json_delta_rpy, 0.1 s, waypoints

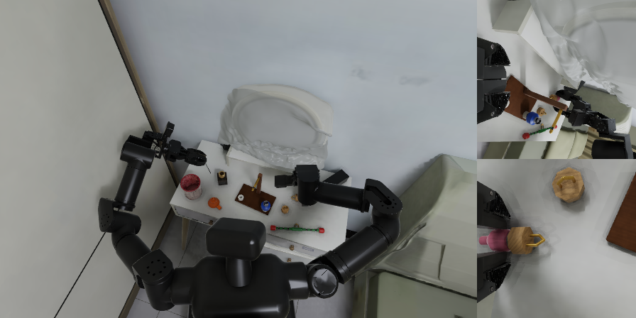R 413 -309 15, 7 -15 -99, 99 -9 8, 28. L 534 145 185, -7 -90 -43, -97 -3 23, 1. Camera -157 -5 1175, 57 0 -82, -3 -100 -2

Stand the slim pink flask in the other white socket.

{"right": {"position": {"x": -0.3, "y": -0.5, "z": 0.0}, "rotation": {"roll": 0.1, "pitch": 0.0, "yaw": 0.2}, "grip": 0.00}, "left": {"position": {"x": -22.1, "y": 27.0, "z": 11.6}, "rotation": {"roll": 0.4, "pitch": -0.8, "yaw": 0.0}, "grip": 0.00}}
